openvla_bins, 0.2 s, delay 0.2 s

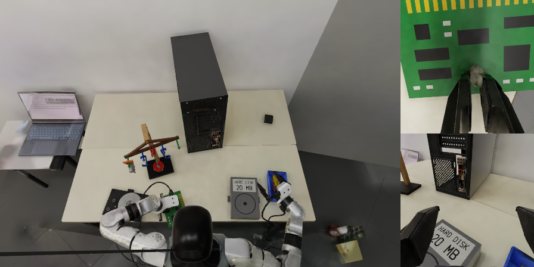R 282 196 1003, -52 -67 53, 85 -48 23, 81. L -152 362 1118, 29 44 85, 27 82 -51, 9. Camera 1147, -3 -53 -85

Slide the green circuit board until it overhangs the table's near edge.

128 128 128 128 128 128 255 122 132 126 129 135 139 28
